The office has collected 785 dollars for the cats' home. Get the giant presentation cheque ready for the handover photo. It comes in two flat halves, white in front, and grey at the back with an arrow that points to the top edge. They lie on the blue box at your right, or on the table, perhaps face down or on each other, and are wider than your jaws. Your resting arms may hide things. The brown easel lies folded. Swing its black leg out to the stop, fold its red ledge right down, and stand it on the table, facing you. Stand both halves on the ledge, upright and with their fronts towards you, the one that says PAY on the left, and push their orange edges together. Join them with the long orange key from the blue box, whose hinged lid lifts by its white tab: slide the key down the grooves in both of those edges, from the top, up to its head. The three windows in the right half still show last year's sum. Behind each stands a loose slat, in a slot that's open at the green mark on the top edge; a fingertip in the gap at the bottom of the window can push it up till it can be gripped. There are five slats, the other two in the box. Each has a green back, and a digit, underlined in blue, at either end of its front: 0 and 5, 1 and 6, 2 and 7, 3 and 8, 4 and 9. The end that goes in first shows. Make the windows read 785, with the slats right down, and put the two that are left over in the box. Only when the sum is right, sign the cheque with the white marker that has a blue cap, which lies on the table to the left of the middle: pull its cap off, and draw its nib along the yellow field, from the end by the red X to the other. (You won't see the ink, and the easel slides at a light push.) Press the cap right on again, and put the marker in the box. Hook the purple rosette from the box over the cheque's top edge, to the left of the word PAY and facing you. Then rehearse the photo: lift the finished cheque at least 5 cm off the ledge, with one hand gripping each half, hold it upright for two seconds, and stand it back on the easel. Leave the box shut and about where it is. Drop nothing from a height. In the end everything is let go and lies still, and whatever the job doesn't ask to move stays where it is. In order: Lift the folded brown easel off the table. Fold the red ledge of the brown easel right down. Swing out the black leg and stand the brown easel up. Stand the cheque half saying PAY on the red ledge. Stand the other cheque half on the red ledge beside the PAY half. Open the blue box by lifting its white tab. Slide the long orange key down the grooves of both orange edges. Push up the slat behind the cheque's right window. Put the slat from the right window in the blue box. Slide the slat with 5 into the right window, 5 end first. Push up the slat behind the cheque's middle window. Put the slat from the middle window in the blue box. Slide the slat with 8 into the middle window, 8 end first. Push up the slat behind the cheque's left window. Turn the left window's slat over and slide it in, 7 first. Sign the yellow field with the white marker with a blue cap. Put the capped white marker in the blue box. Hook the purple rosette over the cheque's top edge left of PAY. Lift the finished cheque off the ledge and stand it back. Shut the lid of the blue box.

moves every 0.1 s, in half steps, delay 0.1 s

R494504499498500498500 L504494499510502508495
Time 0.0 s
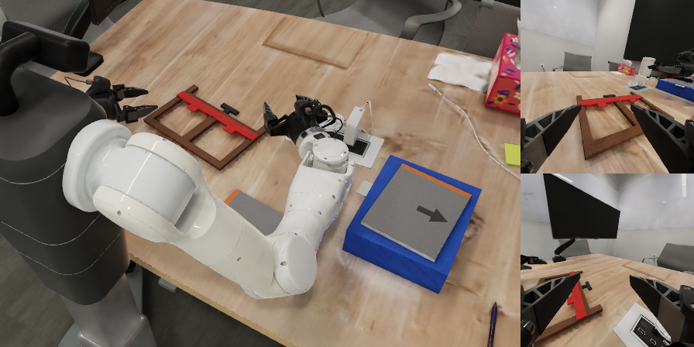C548 R513708503462508592593501538081e507688372 L427724523591516539541485410081e324673445

R489508498493500497500 L510488498520502516500
R481516498489498494489 L517476494533506530490
R477518497486496493490 L521470492543508538492
R473520496486496493486 L521460494547512539490
R474518495486498493491 L521464492545514542493
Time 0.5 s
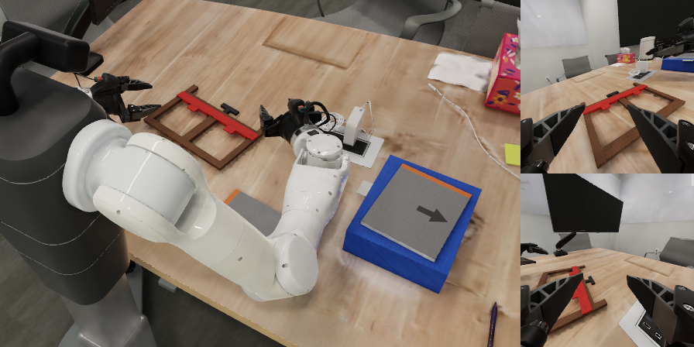C548 R508712503462518591592500539067e507688371 L431719522587528541535524410067e321668448

R474520495486498493488 L522466495544516542492
R474520495486496493492 L523468495543516540495
R474520495484496493488 L524472497545518540494
R475516497486498491491 L525476495543520540500
R475514497488498490487 L525480495541522540495
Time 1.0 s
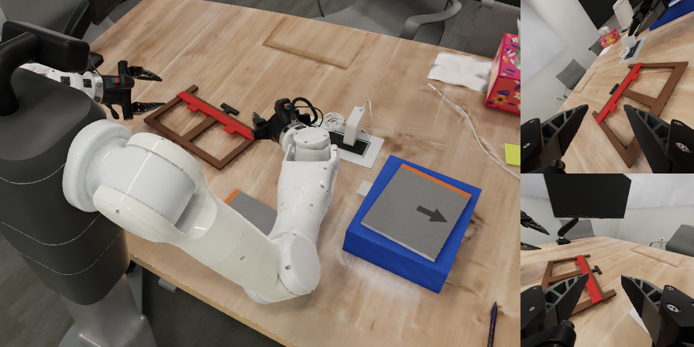C548 R502717501462533586591500541048e508687370 L436714520578545543504566425057e321662453

R473518496486496493491 L526480497539524539500
R475518497486496493488 L526486497537526539494
R475516499486498493492 L528486496537526539500
R475514499486498493488 L530490496536528537500
R473514497486496493491 L532490495536530537500
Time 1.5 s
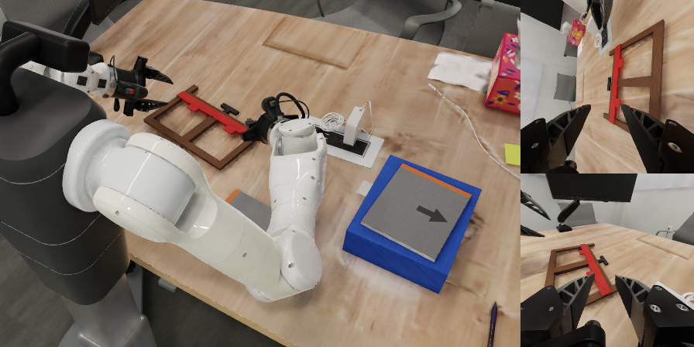C548 R496723500462547580591500542030e509686371 L441714519568559543459580455050e326662459

R471514498486496493487 L532496495533532540500
R471514500488496492491 L534496495531534539500
R471514500488496492489 L532498497531536539500
R471516500486496493492 L530504496531536539500
R473514499489498494493 L530508496528538537500
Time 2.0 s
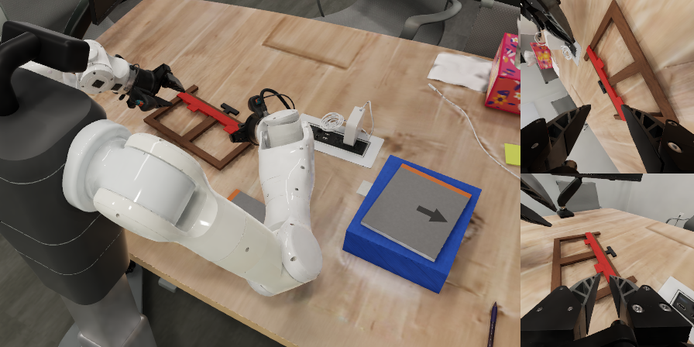C548 R489728499464559572589500545010e509686374 L447716517556571542423563496050e335663466

R476510501489498494500 L529514494526538537500
R482508500491498496494 L530520498525538540500
R486502503495498497500 L531524493522540538500
R492502502 L534526495520542537500
R494500501 L531532493518544539500
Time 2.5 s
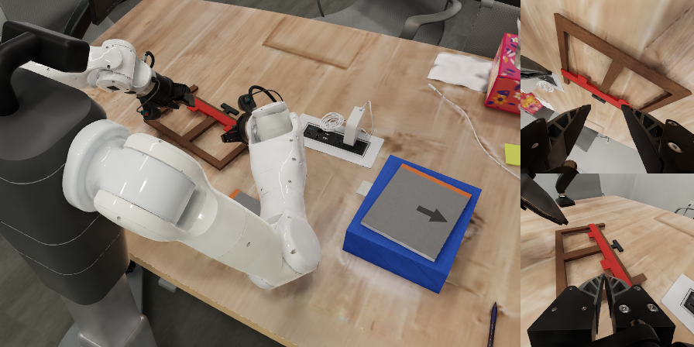C548 R486730499465565567589500546000e508686377 L453725515541582539412524542050e348664473

L530528496516540536500
L528524496514538530500
L522516497511528522500
L516512497505520515500
L510504498504510507500
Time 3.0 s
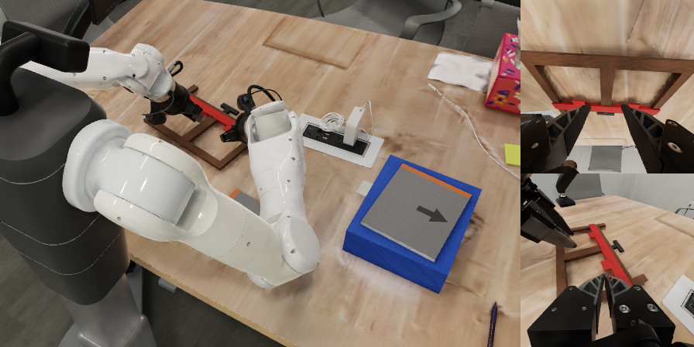C548 R485730499465565567589500546000e508686378 L457730514532587537423501564050e357664477

L506500499
L504500499
hold
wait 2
L509524512500498500495
L515542521500498500495
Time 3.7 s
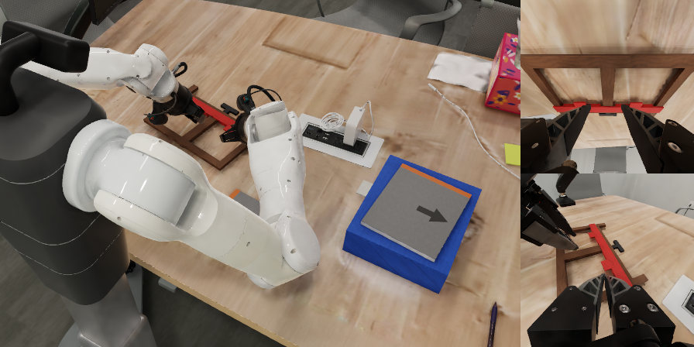C548 R485730499465565567589500546000e508686378 L458733517532587538423500564047e360664477

L513544516
L513536512
L512530510
L509526506
L509522504
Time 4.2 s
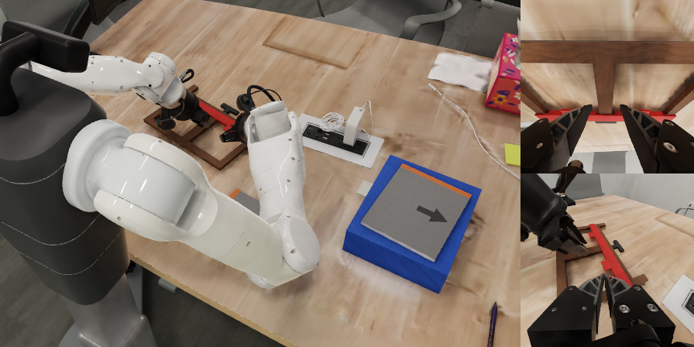C548 R485730499465565567589500546000e508686378 L461740520532587538423500564046e364666477

L504512501
L504510501
L505512503
L505516503
L505516503
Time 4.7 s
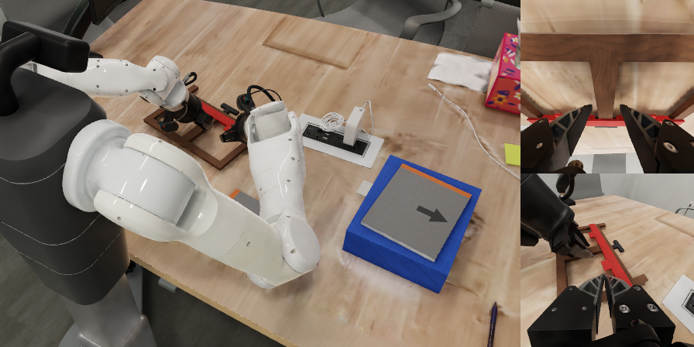C548 R485730499465565567589500546000e508686378 L462743521532587538423500564046e366667477

L505514503
L504508499
L504504497
hold
hold
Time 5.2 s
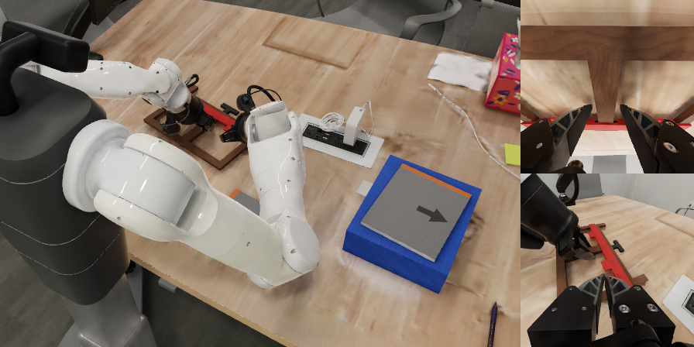C548 R485730499465565567589500546000e508686378 L462745522532587538423500564046e367668477

hold
L500502498500500500460
L500502498502500500460
L500500498500500500468
L498500498500500500475
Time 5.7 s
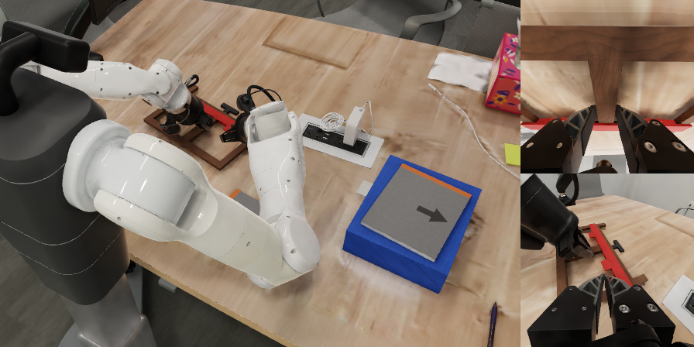C548 R485730499465565567589500546000e508686378 L463745522532587539423500564026e367668477

L498500500500500500475
L500500500500500500475
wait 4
R498512511
R494524522502498500500
R489542537
R487556546500498502500
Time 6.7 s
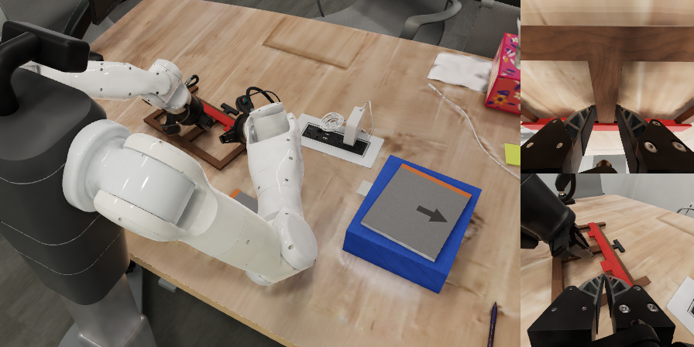C548 R484735503465565568588499547000e506687381 L463745522532587539423500564026e367668477

R489552535
R496544521
R493528518
R486516519
R484488520
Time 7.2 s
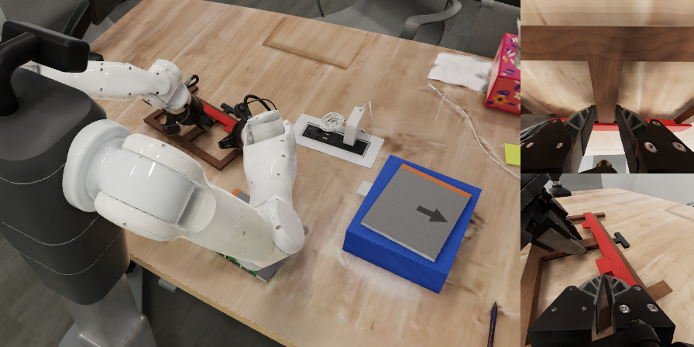C548 R481745509464565567588500547000e502688389 L463745522532587539423500564026e367668477

R487472515
R497460515
R504454518
R511456522
R517462525
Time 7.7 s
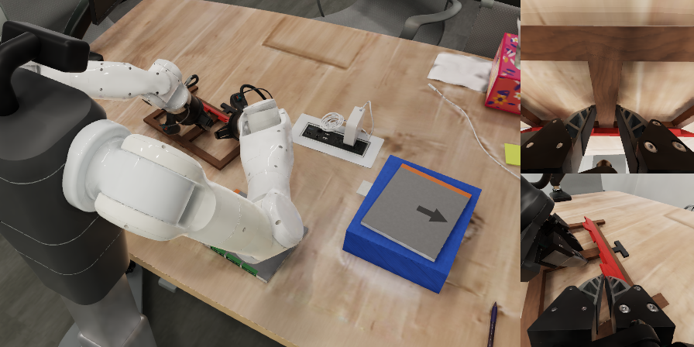C548 R481737513464565567588500548000e502687392 L462745522532586539423500564026e367668477

R521474524
R519482523
R512490518
R509492512
R503496505
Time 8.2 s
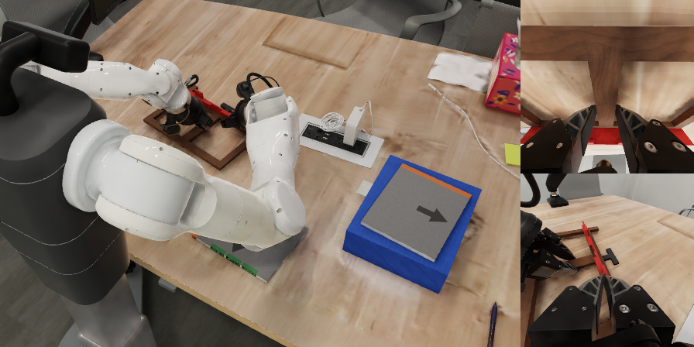C548 R484734517464565567588500547000e503684396 L462745522532586539423500564026e367668477

R503496504
hold
hold
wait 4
R510490481
R521482463
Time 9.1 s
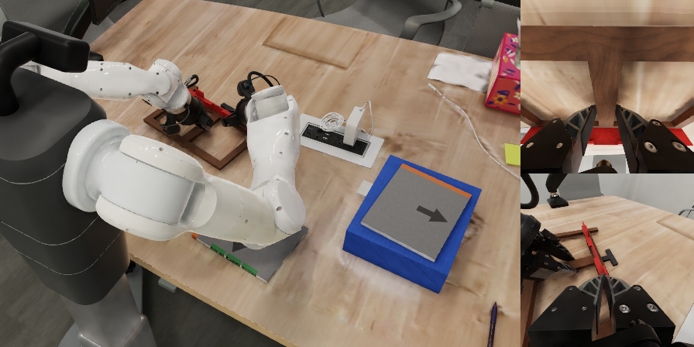C548 R485732517463564568588500548000e505684393 L462745522532586539423500564026e367668477

R541474432500500500514
R549466412500500500506
R545474411505492505508 L494490501
R532484418510482510500 L490478500
R520498428515476515512 L478446505493492497490
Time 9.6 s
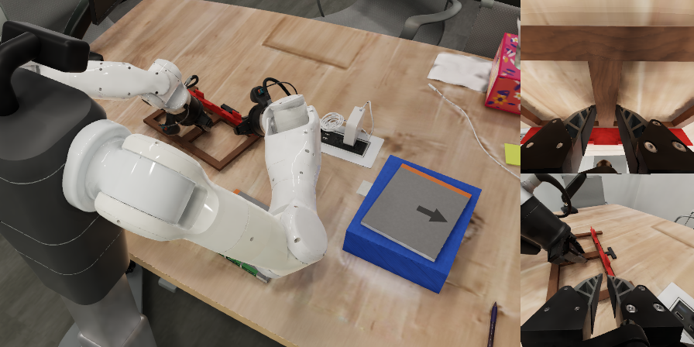C548 R493724498455558568584501554011e512683379 L462744520532587537424500565026e366667477

R508504439520474518508 L473416508487486495490
R492514453516476519512 L478416505474474491490
R480518463516480517509 L483432495463466489490
R469514480513484514510 L490442490460464492490
R464516485509488512506 L490444490458462494490
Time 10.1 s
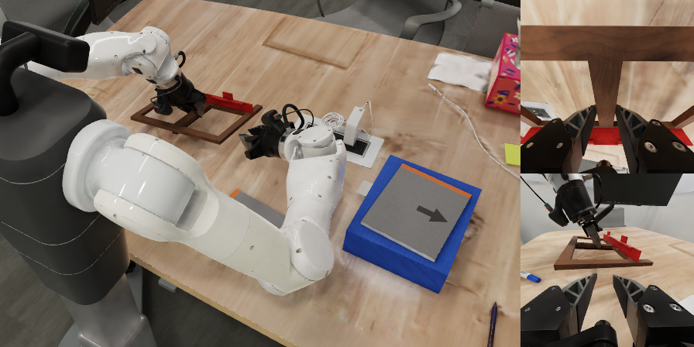C548 R489725488433538564570502571029e512683373 L457728516531594517412521542026e362663478

R462510494508490511507 L498448488460460494490
R462514496506490509500 L501450485460460492490
R461512498506492507500 L504458481460462492490
R463510500506494507500 L507460482460462494490
R463510498506492507500 L510466478458464494490e506478511
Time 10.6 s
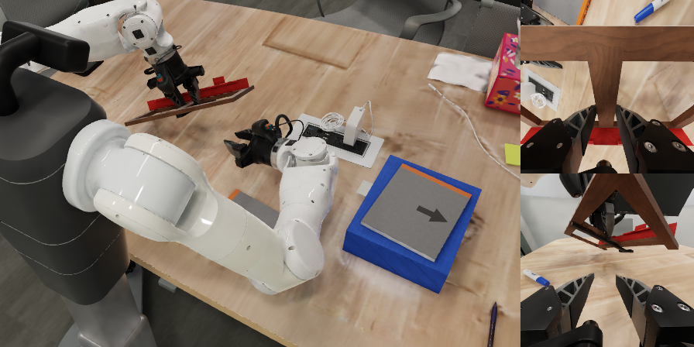C548 R480726488426528561564501577035e509686375 L456717509534594491406534498026e363661480

R462512496506492507500 L514468477456464493490e502476510
R465510499505494505505 L509472484458462496490
R467510499505494505505 L509476484458462496490
R475508497503496504500 L511486475458462494490
R483508497501498504500 L512494471456462495490e485502497
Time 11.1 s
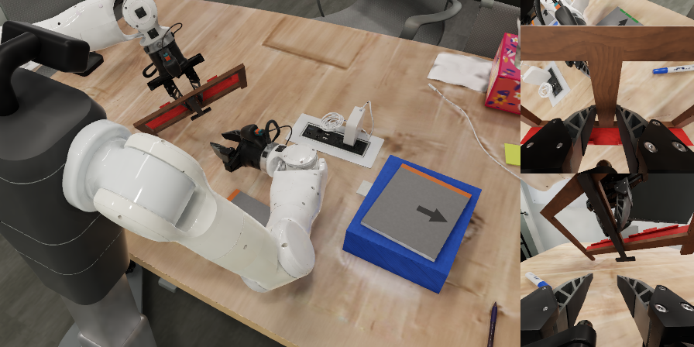C548 R472728488422521558560500580039e506688377 L460711502546583468416529454026e363660480

R491504498 L510502469454462495490e481504496
R495504497 L504506479458462496490
R498502498 L506508478460466496490
R498502498 L505512474461472498490
L504508481471480498490
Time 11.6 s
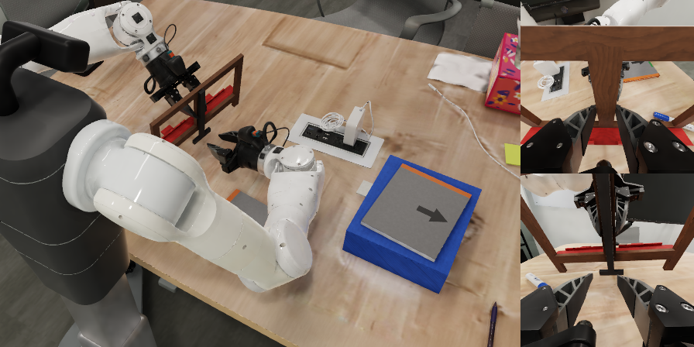C548 R471728488421520558559500580039e505689377 L463712493561566455436507423026e359663478

L502506489479486498490
L499502496489492498490
hold
L499498504
L501496504
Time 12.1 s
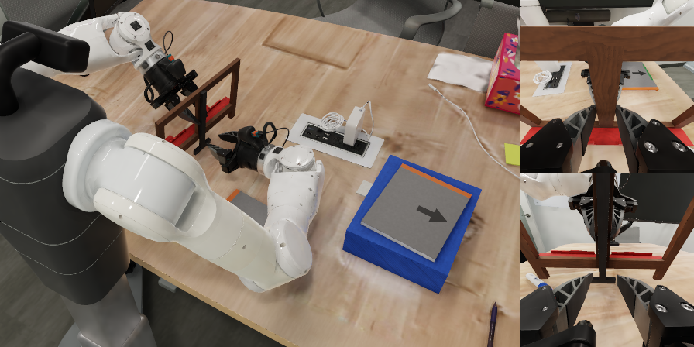C548 R471728488421520558559500580039e505689377 L464713492564561453441501419026e358666476

L501496504
L501496504
L501496504
L500496502
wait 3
R486508509500500498496
R473516518
R469516519
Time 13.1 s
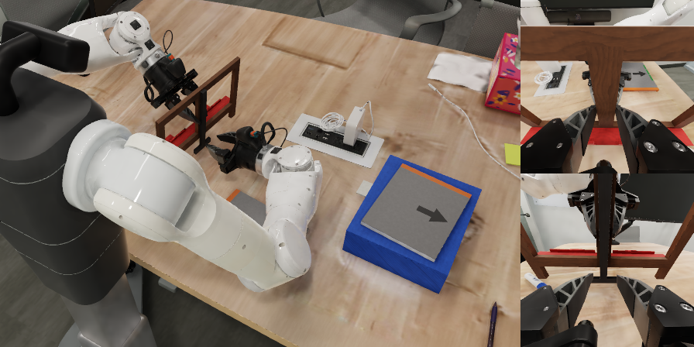C548 R468730489421521558559500580036e504689378 L464713492565561454441501419026e358666476

R479512517
R482508514502500498500
R486504513
R488502511
R490502512
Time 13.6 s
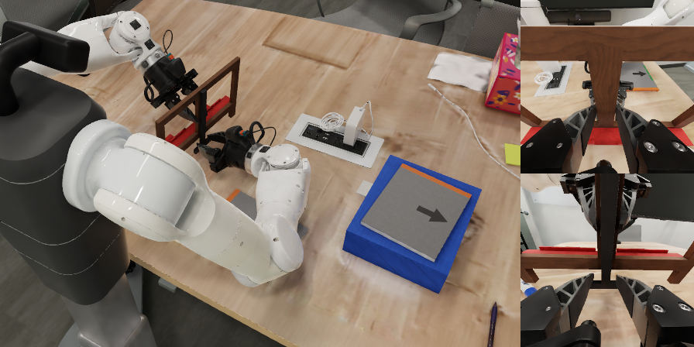C548 R463732492421521558559500581036e501691381 L464713492565561454441501419026e358666476

R490504510
R490504510
R493504508
R499500506500500498464
R503500504500500498464
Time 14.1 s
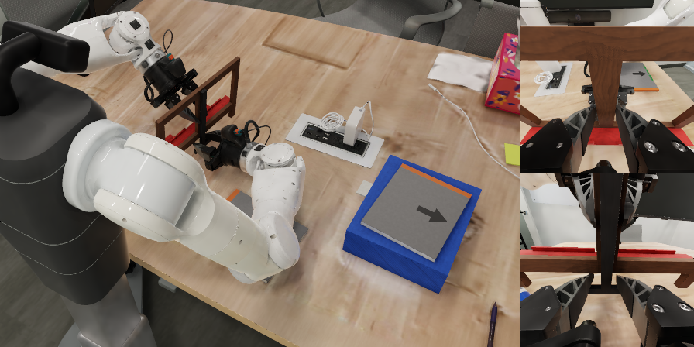C548 R461733494421522558559500581018e500691383 L464713492565561454441501419026e358666476

R503500504502500500479
R500500500502500500486
R500500500500500500486
R502500500500500498486
hold
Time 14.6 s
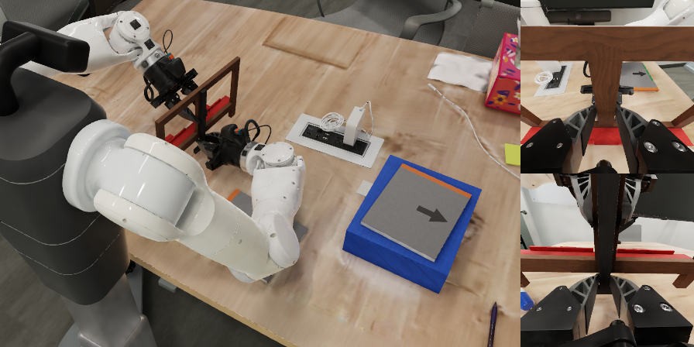C548 R461733494422522558559500580015e500691383 L464713492565561454441501419026e358666476

hold
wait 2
R511502492494500493490
R521504483489500486490
R537502472483500477490
R550502465479500468490
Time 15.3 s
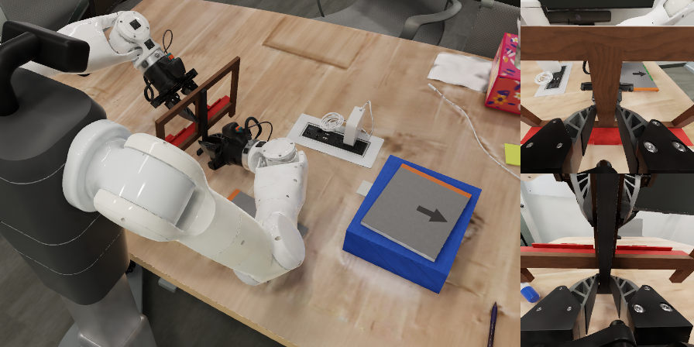C548 R466734490425537555560500580015e506687380 L464713492565561454441501419026e358666476

R555496462479498466490
R555492460477498466490
R553486460476500464490
R553482462476500464490
R548478465479498468490
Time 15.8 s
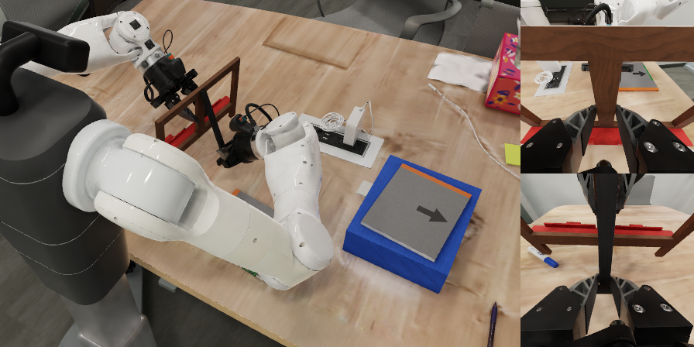C548 R478732481440567545559500580015e515680375 L464713492565561454441501419026e358666476

R544476468479498470490
R532480479485500479490
R520486488491500486490
R513492493494500491490
R509494494497500495490
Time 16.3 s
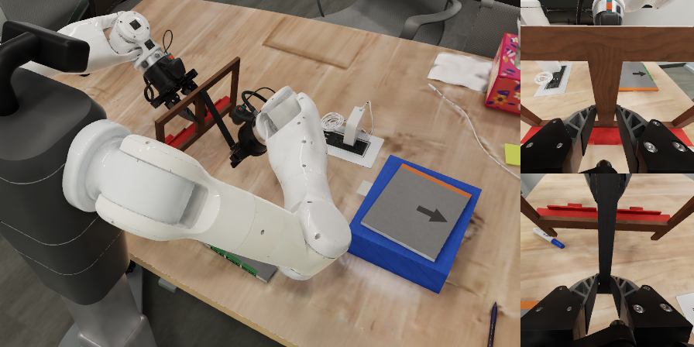C548 R485728476453581535559499581015e520674375 L464713492565561454441501419026e358666476

R505498497
R504500497
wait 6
R502502500500500500526
R502502500500500500526
R502500500500500500520
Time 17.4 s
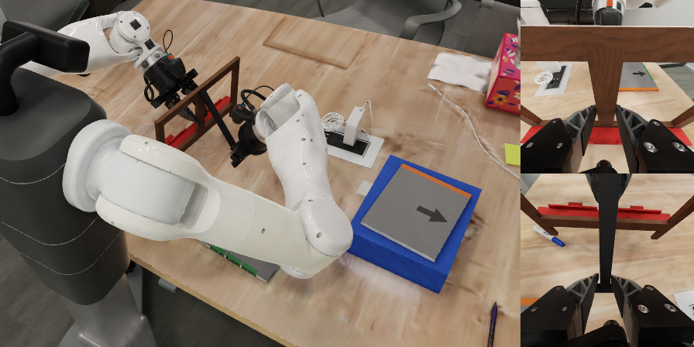C548 R486727476454581535559499581036e520673375 L464713492565561454441501419026e358666476

hold
hold
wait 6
R514478491
R528454480
R572436473493518497500 L502502500501490504490
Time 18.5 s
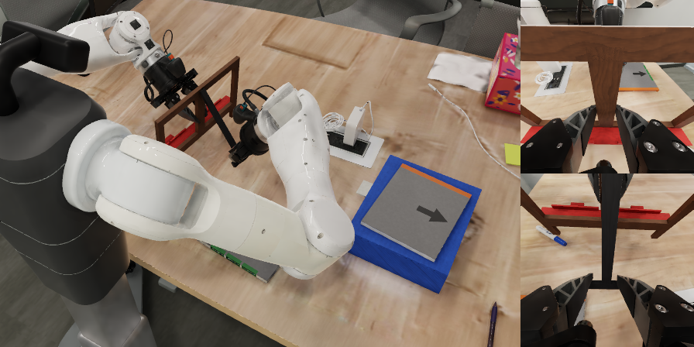C548 R488724474453581534559499581039e522670373 L464713492565561454441501419026e356666475

R605434466487534495500 L504504499501480506490
R628442465486544493508 L505506497499464506490
R632452466486550493508 L505510495500448508490
R634458468486552493508 L502514489498446509490
R634456468488554492505 L501514485497446507490
